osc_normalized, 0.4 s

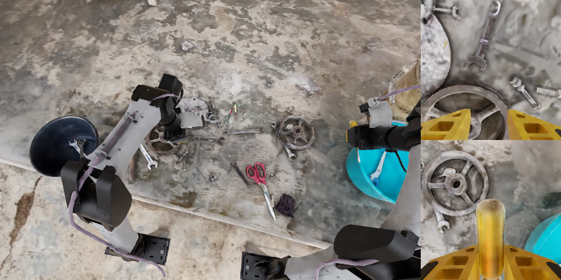R 431 -395 205, 42 7 -90, 22 -97 3, 15. L 395 145 106, 6 -19 -98, -94 -35 2, 29. Camera 147 1 753, 34 6 -94, 16 -99 0

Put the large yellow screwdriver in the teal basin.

[-0.027, -0.357, -0.055, 0.027, -0.026, -0.225, 1.00, 0.093, -0.292, -0.151, -0.006, -0.001, -0.318, 0.37]
